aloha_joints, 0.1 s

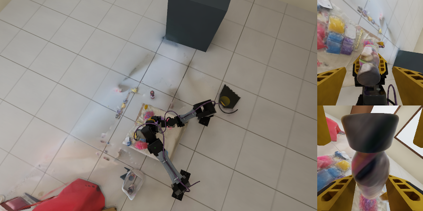R joints 42 110 47 58 19 -32, 409 -12 147, 91 40 -9, 38 -74 56, 55. L joints -33 108 104 -52 8 -63, 391 27 212, 38 -42 -82, 35 -76 55, 92. Camera 292 104 1285, 10 -24 -97, -92 -40 1
[-0.581, 1.890, 1.818, -0.913, 0.140, -1.103, 0.99, 0.730, 1.928, 0.814, 1.016, 0.323, -0.560, 0.59]

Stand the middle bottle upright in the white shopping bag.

[-0.582, 1.898, 1.810, -0.923, 0.140, -1.104, 1.00, 0.730, 1.928, 0.814, 1.016, 0.323, -0.560, 0.16]
